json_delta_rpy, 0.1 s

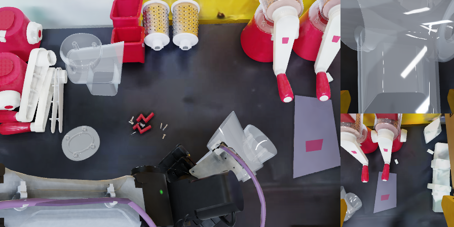R 278 -347 326, 50 3 -86, 2 -100 -2, 93. L 128 -57 39, 42 -35 -83, -74 -66 -10, 93. Camera -14 4 726, 37 0 -93, 1 -100 0

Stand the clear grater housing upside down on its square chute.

{"left": {"position": {"x": 0.5, "y": -0.6, "z": -1.7}}}
